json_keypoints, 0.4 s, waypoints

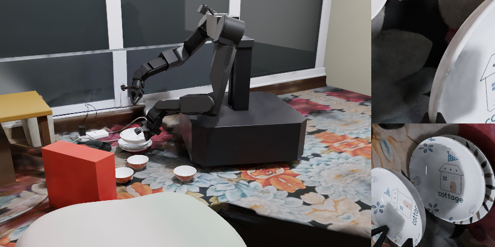R 582 -207 240, 26 53 -80, -34 -73 -59, 27. L 521 87 122, 27 -37 -89, 52 -72 45, 4. Base. Camera 581 1967 890, -13 -93 -34, -99 14 0
{"right": {"points": [551.1, -271.0, 336.5, 590.4, -189.6, 254.1, 574.2, -224.1, 225.9]}, "left": {"points": [488.2, 130.7, 228.5, 526.9, 78.2, 127.0, 514.5, 95.4, 116.2]}, "base": [0.0, 0.0, 0.000]}

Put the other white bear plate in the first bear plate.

{"right": {"points": [551.3, -270.7, 336.5, 590.7, -188.9, 254.4, 574.1, -224.2, 225.6]}, "left": {"points": [524.6, 54.9, 223.6, 557.1, -2.1, 122.7, 548.8, 13.4, 113.2]}, "base": [0.0, 0.0, -0.001]}
